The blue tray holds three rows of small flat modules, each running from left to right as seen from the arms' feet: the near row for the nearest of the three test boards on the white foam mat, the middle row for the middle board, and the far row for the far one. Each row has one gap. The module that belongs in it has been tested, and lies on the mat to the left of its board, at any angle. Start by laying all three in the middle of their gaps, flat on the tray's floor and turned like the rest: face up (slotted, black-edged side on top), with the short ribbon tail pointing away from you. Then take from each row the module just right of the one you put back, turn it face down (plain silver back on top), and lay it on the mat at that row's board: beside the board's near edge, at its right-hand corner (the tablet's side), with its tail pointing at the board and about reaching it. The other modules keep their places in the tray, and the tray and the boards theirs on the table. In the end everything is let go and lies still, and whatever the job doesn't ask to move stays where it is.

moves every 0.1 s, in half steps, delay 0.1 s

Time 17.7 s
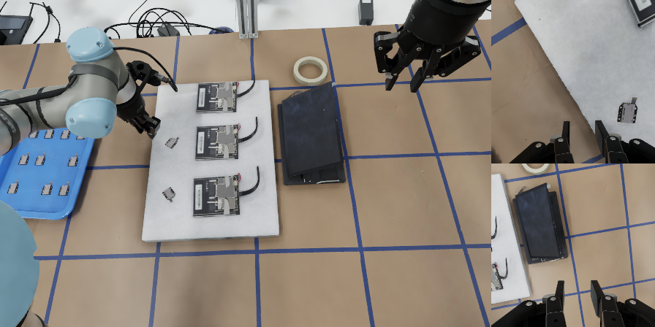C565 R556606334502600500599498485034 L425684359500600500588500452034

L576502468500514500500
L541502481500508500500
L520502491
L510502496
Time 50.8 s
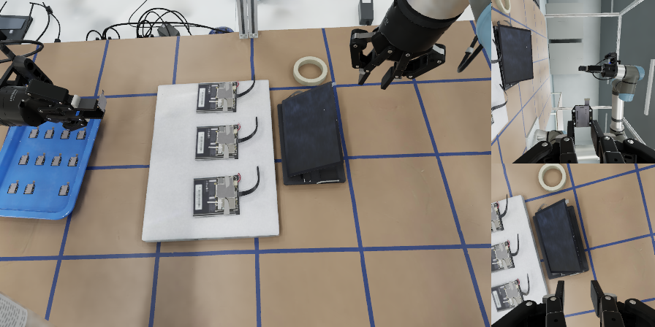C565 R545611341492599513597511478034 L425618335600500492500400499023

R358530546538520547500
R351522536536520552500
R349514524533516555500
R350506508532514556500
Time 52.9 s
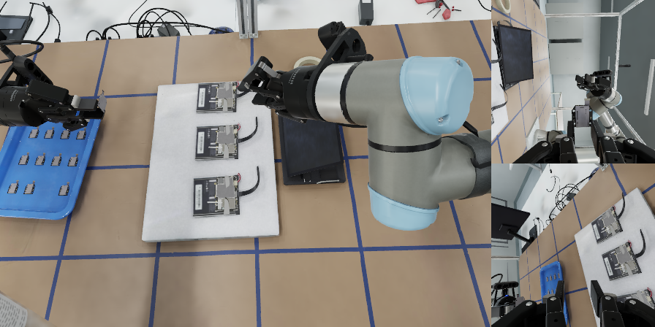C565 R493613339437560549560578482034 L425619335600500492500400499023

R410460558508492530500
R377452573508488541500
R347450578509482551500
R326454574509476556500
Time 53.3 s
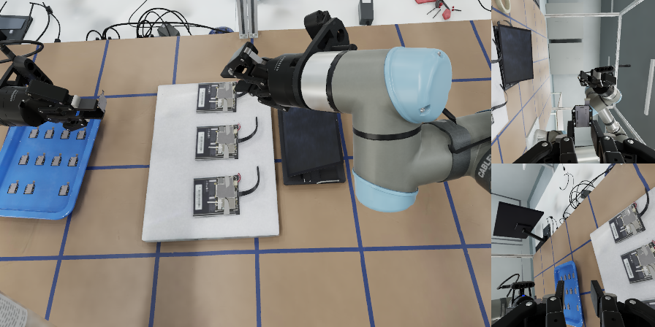C565 R482607346428549548549586487034 L425619335600500492500400499023

R311468557508468561500
R307488536507462562500
R309514510504456559500
R320540482502452555500
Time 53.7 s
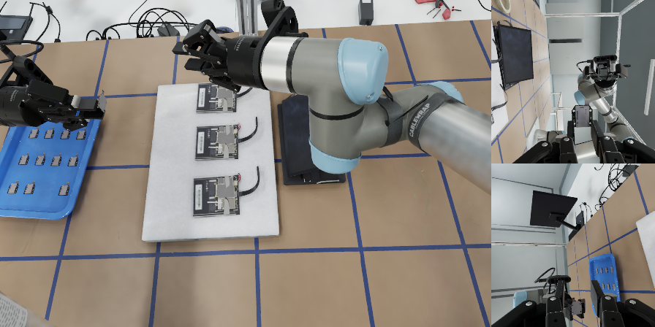C565 R462603353414530541530595494034 L425619335600500492500400499023

R338564457501450548500
R360582440502452541500
R384590433501456534500
R411586434500462525500
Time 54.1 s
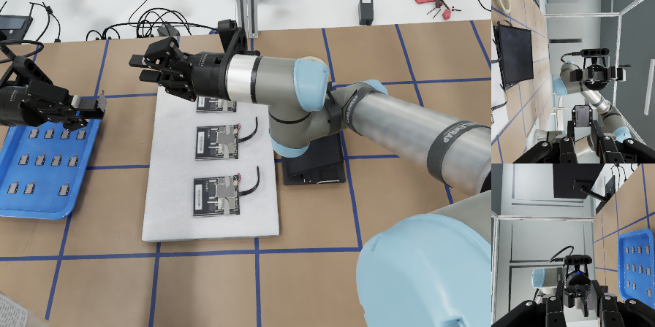C565 R442609349403509523509600499034 L425619335600500492500400499023

R435572446500470517500
R460550464499480510500
R477532478500488506500
R488518489
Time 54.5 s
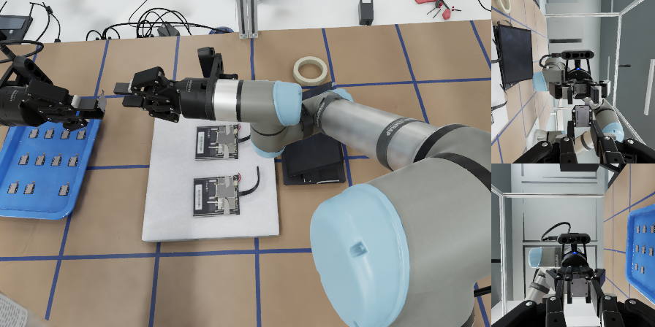C565 R432618342400500509500600500034 L425619335600500492500400500023

R494510497
R497506500
R499506501
R499504501
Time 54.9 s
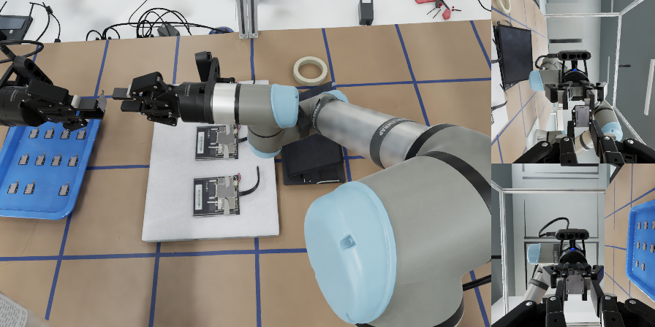C565 R432618341400500507500600500034 L425619335600500492500400500023

hold
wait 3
R486496503
R461492506
R446490507
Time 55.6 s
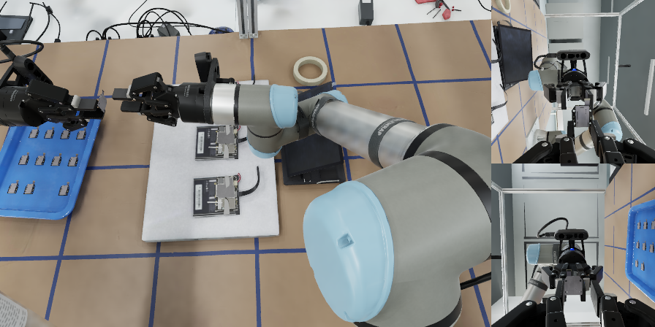C565 R431619341400500507500600500034 L425619335600500492500400500023

R453492505
R466494503
R480496500
R490498502
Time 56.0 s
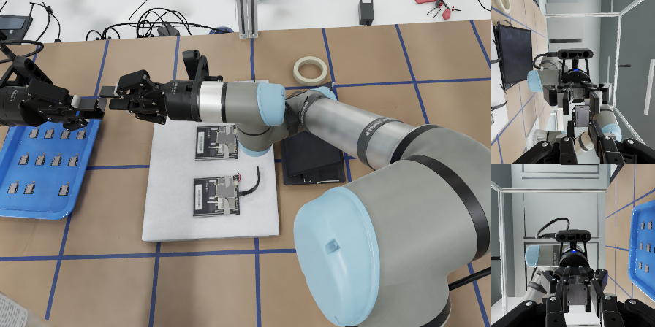C565 R425618342400500507500600500034 L425619335600500492500400500024

R494500500
hold
hold
R500500500500500500466
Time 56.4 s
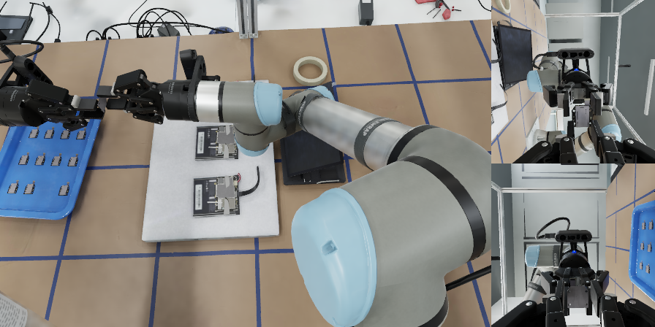C565 R425618342400500507500600500034 L425619335600500492500400500024

R501500501500500500466
R503500500500500500466
hold
R501500499500500500476
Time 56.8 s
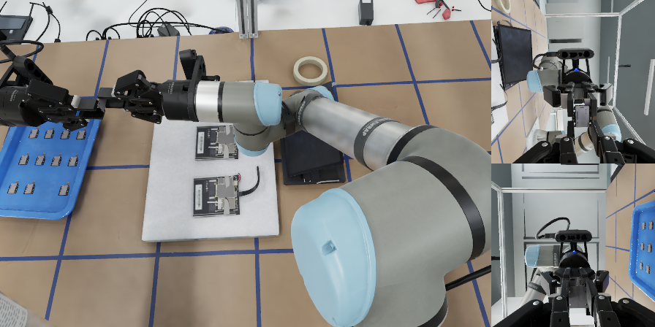C565 R425618342400500507500600500024 L425619335600500492500400500024

R501500499500500500476
R501500499500500500476
hold
L500500500500500500514
L500500500500500500510
L500500500500500500510
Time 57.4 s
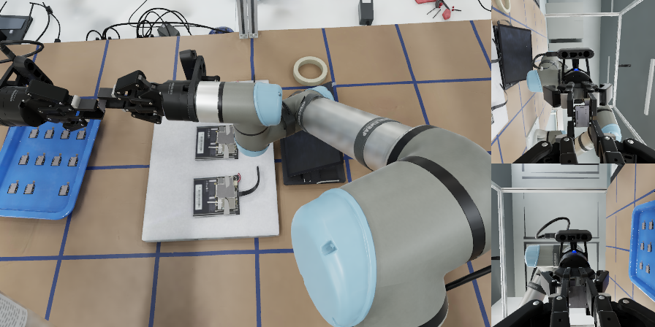C565 R425618342400500507500600500024 L425619335600500492500400499024

L500500500500500500510
L500500500500500500510
L500500500
L499500501
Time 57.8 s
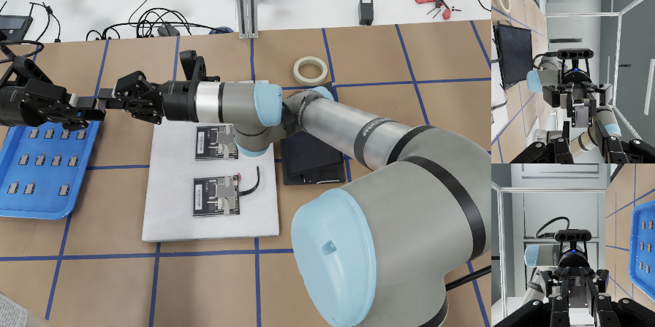C565 R425618342400500507500600500024 L425619335600500492500400499034

L496500501
L493500502
L493502502
L492502500
L492502500
L492502500
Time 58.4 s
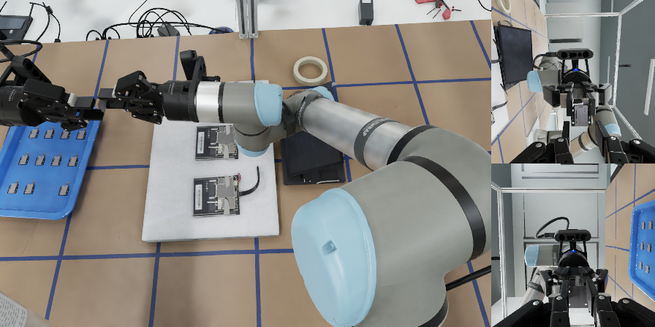C565 R425618342400500507500600500024 L425618335600500492500400499034

L492500500
L492500500
L492500500
L493502502
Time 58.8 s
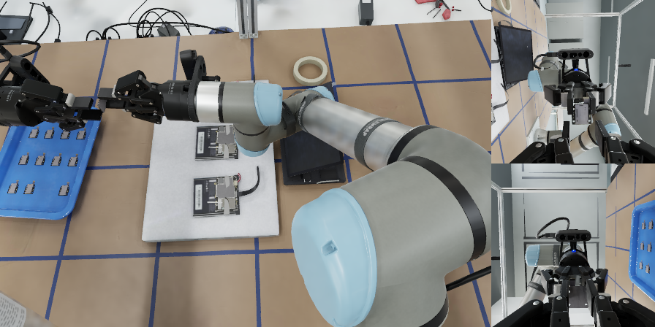C565 R425618342400500507500600500024 L424618335600500492500400499034

L496502501
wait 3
L500504497
L498510493500504503500
L500522486502508507500
L500538477502512513500
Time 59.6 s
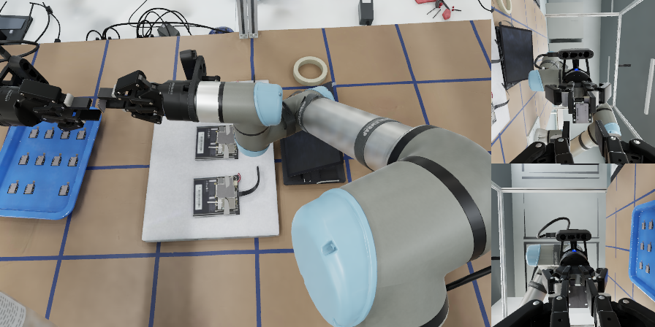C565 R425618342400500507500600500024 L423619335600501492501400499034

L497556469503516517500
L495572462505520524500
L491588455506524531500
L485606452506528539500
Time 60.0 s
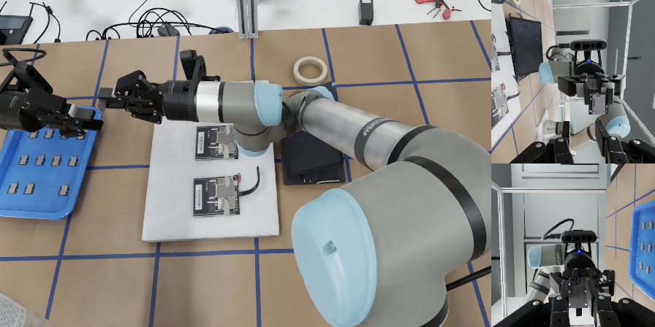C565 R425618342400500507500600500024 L422625332599507486507400498034

L477620452508528547500
L465634455507528554500
L454644461508528561500
L443650470508524566500
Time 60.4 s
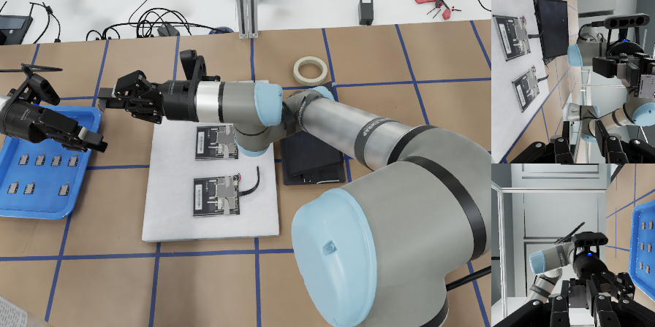C565 R425618342400500507500600500024 L419639326593525475524403494034

L430652480510522573500
L418652493510516579500
L405646506511510583500
L396636519514504586500
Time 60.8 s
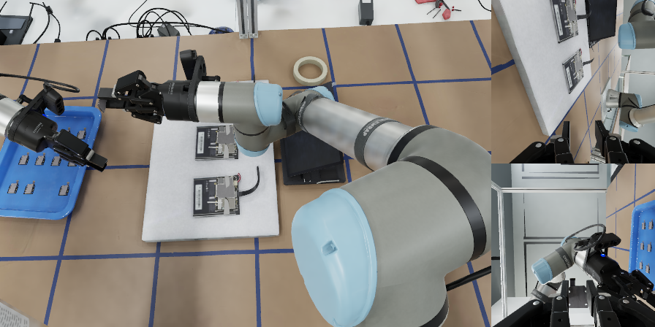C565 R425618342400500507500600500024 L410660323576555467554417486034

L387624530517498586500
L380608540520492586500
L378590549521486585500
L376572553523482580500
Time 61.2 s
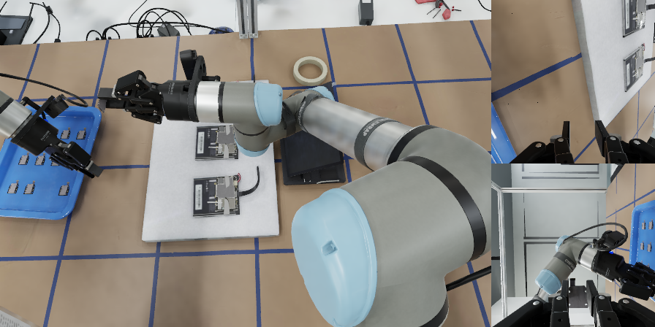C565 R425618342400500507500600500024 L398674326555578471577439482034

L381554557524478576500
L386536557525476572500
L393520556527474565500
L403508551526474559500
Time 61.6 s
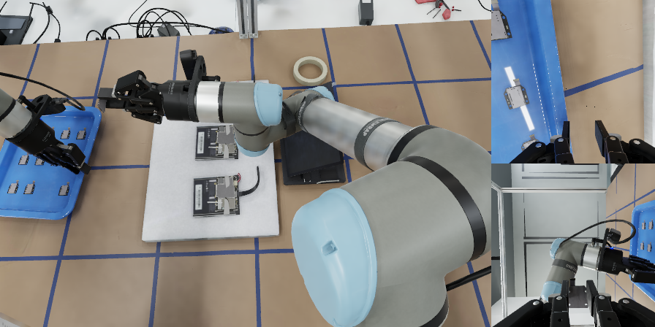C565 R425618342400500507500600500024 L383682333529594483594469485034

L414498545526476550500
L430492538523478542500
L445490531519482532500
L462490522513486524500
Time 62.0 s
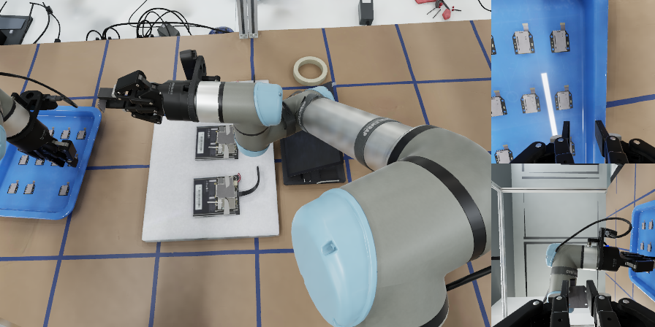C565 R425618342400500507500600500024 L372683338508600495599492493034

L476492513509492514500
L487494507506496508500
L496496504503498506500
L499496501
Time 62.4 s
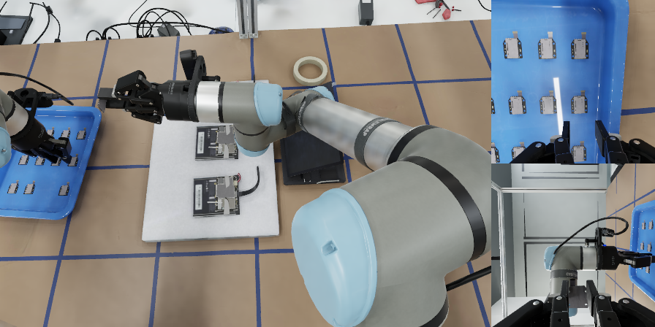C565 R425618342400500507500600500024 L369682340501600499600499497034

hold
hold
hold
R500500503499502499490
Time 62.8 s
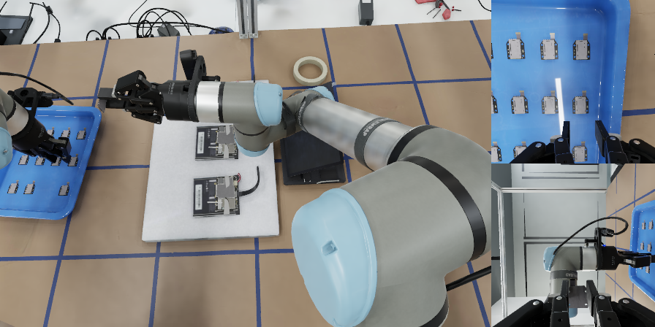C565 R425618342400500507500600500024 L368682341499600500600501497034

R496502507499504496490
R493506516496510493490
R489510523494514486490
R488520527493518479490
R486536531490522470490
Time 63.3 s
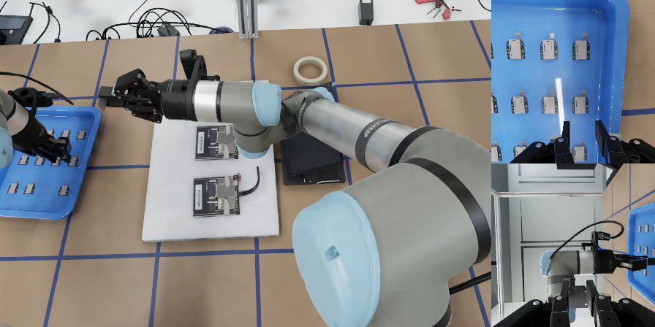C565 R424619344401503511503600498024 L369682341499600500600501497034

R491554530488526461490
R498576526488528452490
R509600514486526442490
R525622497488524432490
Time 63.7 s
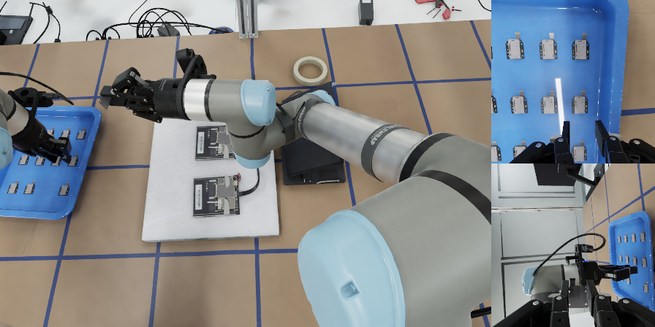C565 R423625348404518521517598492024 L369682340499600500600501497034

R545644477487518424490
R566660452489512414490
R591672426487504407490
R616676400487496401490
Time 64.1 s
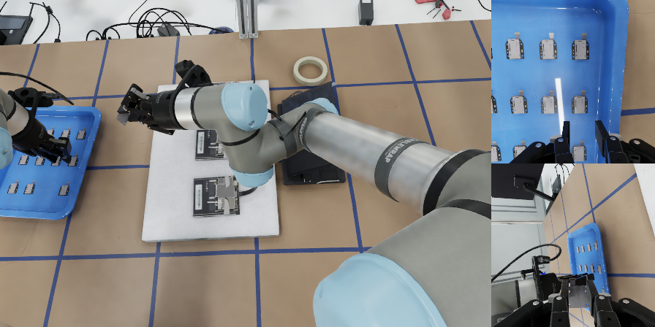C565 R427641347416548527545588484024 L369682341499600500600501497034

R638672377487488398490
R657662357487480398490
R627618383489482422490
R637606376487476424490
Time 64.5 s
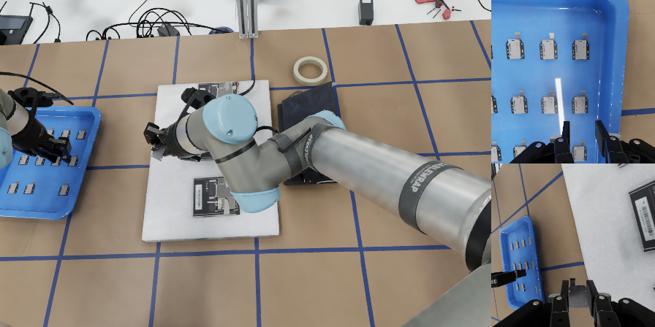C565 R442663334442579522577561482024 L369682341499600500600501497034

R645592370487472427490
R657584360485468424490
R664574356483464425490
R660560363482464432490
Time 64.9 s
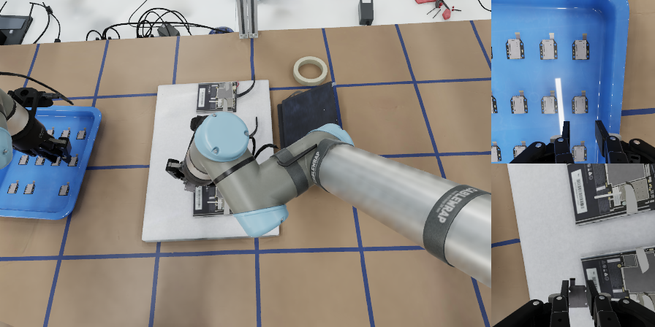C565 R459675319468594512594533488024 L369682341499600500600501497034

R645544379482466441490
R620530402485470452490
R588518426490478465490
R556508454493484479490
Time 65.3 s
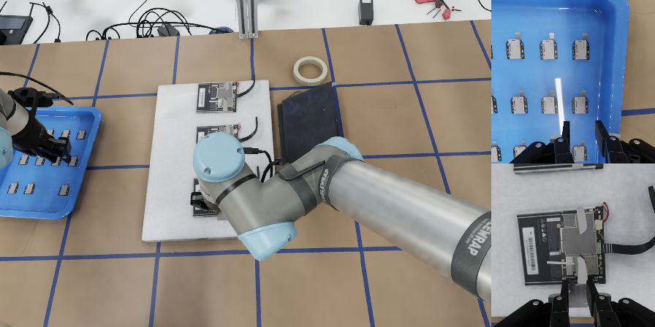C565 R477681304493600502600507500024 L369682341499600500600501497034

R532504473496492487490
R515500487497496494490
R507500493
R501498496
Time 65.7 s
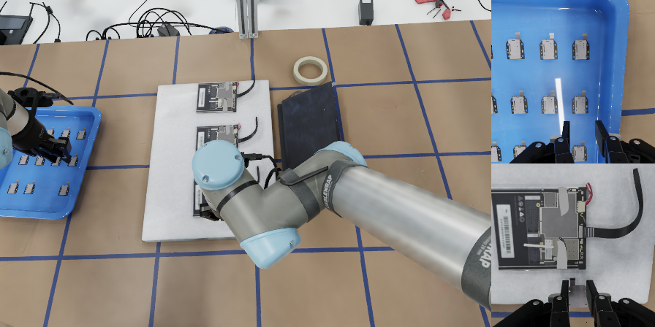C565 R483682299500600499600500505024 L369682341499600500600501497034

hold
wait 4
R500504503 L500512500
R501510504 L500524500
R501514504 L500536500
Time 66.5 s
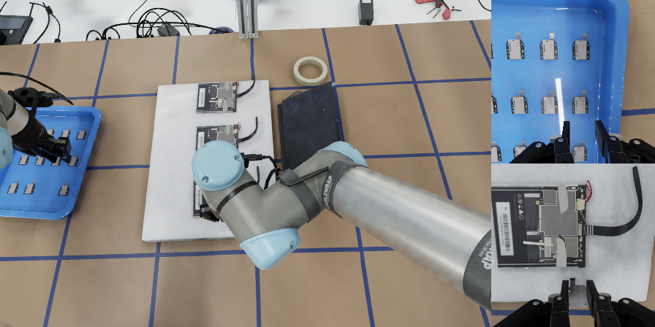C565 R483682299500600499600500505024 L368682341499600500600501497034

R503518506 L501544499
R504522504 L501548499
R504522504 L501548499
R504522504 L501542499
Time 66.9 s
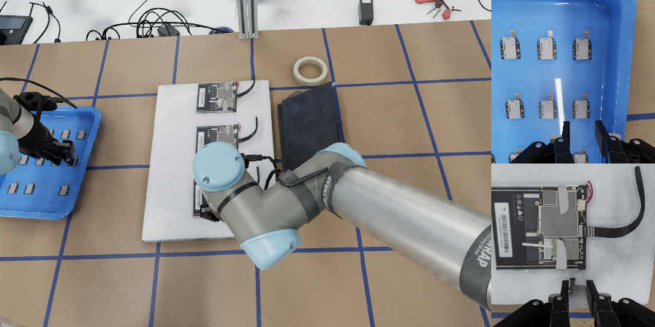C565 R483684299500600500600500505024 L369687341499600500600501497034

R503524503 L500536500
R503520503 L500528500
R503518503 L500520500
R503514503 L501514499
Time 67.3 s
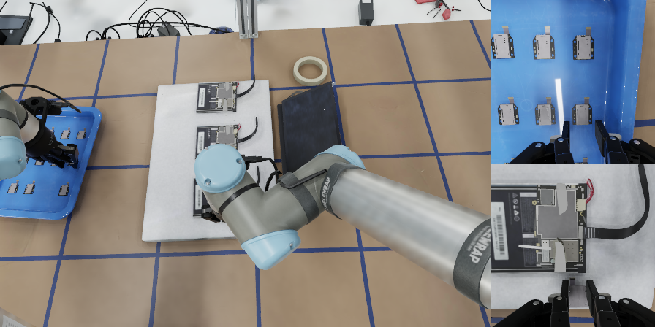C565 R483686300500600500600500505024 L368691341499600500600501497034

R501512501 L501510499
R501510501500500500514 L501508499
R501508501500500500510 L501506499
R501506501500500500510
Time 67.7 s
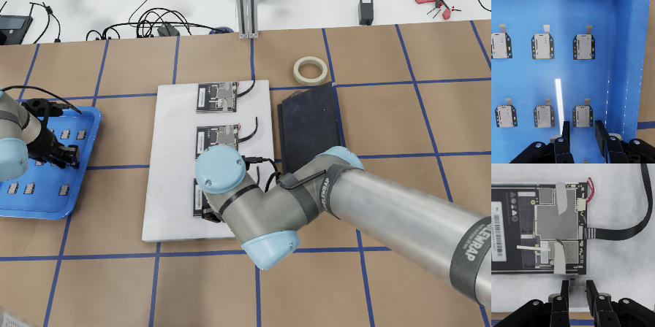C565 R483687300500600500600500505024 L368692341499600500600501497034

R503506500500500500510
R501504501500500500506 L500500500500500500465
R501504501 L500500500500500500465
L500500500500500500465
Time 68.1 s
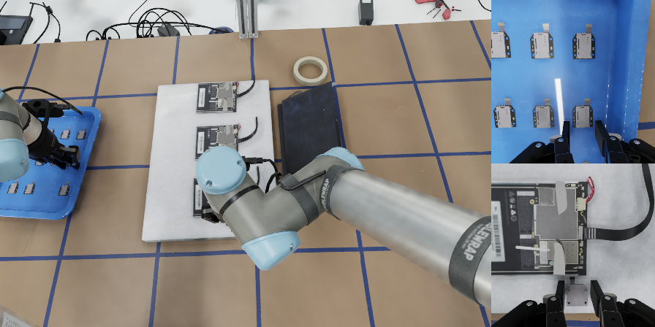C565 R483687300500600500600500506034 L369693341499600500600501497034

hold
L500500500500500500475
L500498500500500500476
R500486500 L500486500500500500476
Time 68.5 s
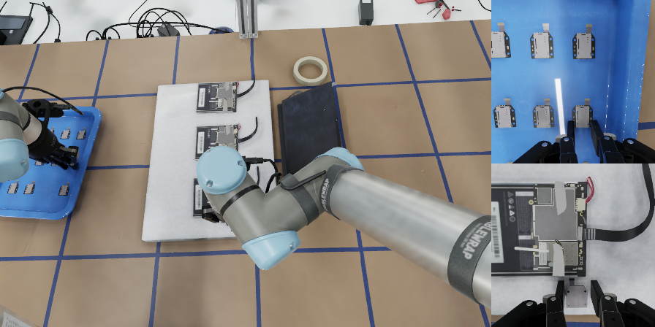C565 R483688300500600500600500505034 L369693341499600500600501497023

R500474500 L500474500500500500476
R500462500 L500464500
R499452501 L500452503
R499448501 L500450503
R499446501 L500448503
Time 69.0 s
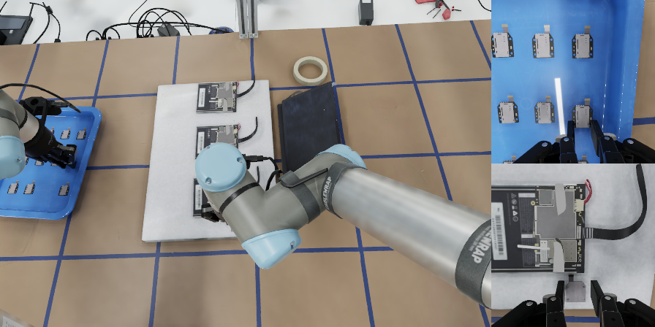C565 R483684300500600499600500505034 L369689340500600500600500497023

R499446501 L499446501
R499450501 L499450501
R500460500 L499462501
R500472500 L499474501
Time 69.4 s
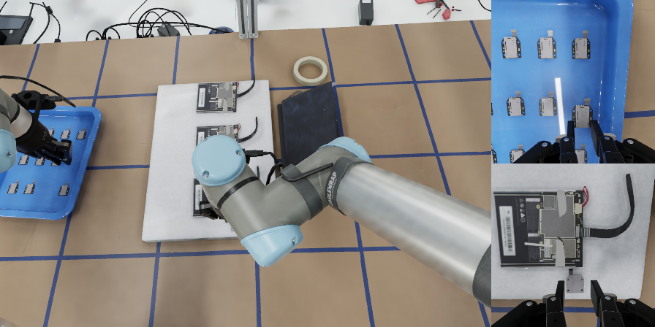C565 R483678300500600499600500505034 L369683340500600500600500497023

R500482500 L499484501
R499488501 L499490501
R499492501 L499492501
R499494501 L499496501
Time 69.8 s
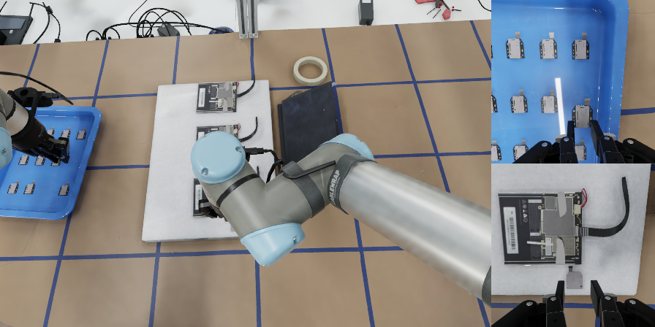C565 R483676300500600499600500505034 L369681340500600500600500497023

hold
hold
hold
hold
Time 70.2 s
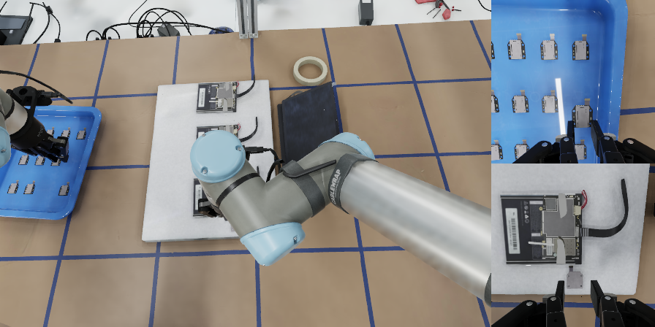C565 R483676300500600500600500505034 L369681341499600500600501497023

hold
L503504500500500497490
L510506496497502494490
L522508488493506487490
L538510481488512480490
L553508474484516471490
L567506465481520462490
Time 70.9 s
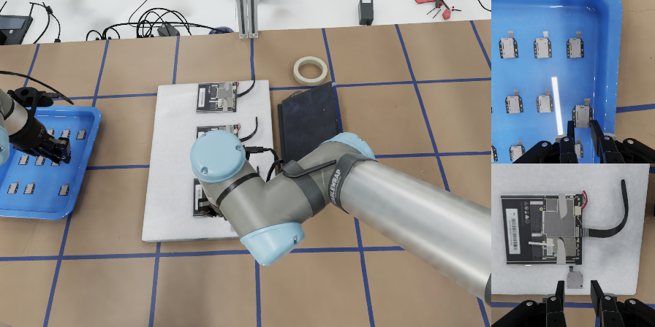C565 R483676300500600500600500505034 L371681340504600498600496495023

L583502458478524454490
L597494452475524445490
L608482446473526438490
L618468444475524431490
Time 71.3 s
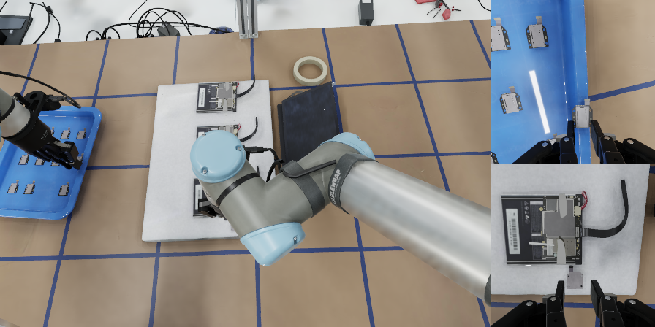C565 R483676300500600500600500505034 L382682334524596486596474486023

L625450443475522425490
L628432446477520420490
L629412450480514417490
L625394457482510415490
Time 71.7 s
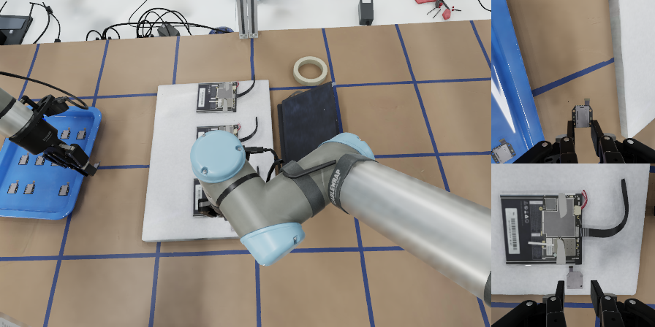C565 R483676300500600500600500505034 L397675327550582473581445481023

L621378467484504415490
L613364478486498414490
L603354491489490417490
L593346504489484420490
